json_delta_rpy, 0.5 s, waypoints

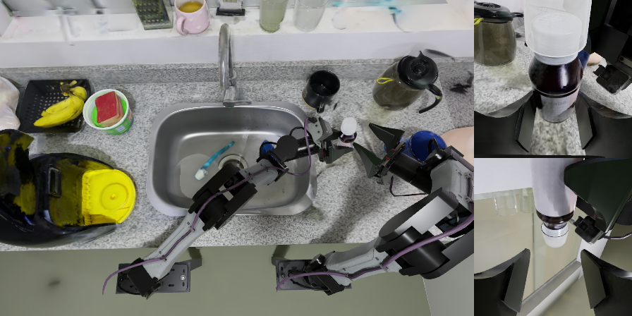R 346 -360 354, 69 67 -28, -71 70 -8, 66. L 370 -344 269, 17 -96 24, -98 -13 18, 47. Camera 78 -20 1001, 32 0 -95, -2 -100 -1

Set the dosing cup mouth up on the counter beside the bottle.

{"right": {"position": {"x": 36.0, "y": 32.3, "z": -11.2}, "rotation": {"roll": 0.1, "pitch": 0.1, "yaw": -0.2}, "grip": 0.69}, "left": {"grip": 0.03}}
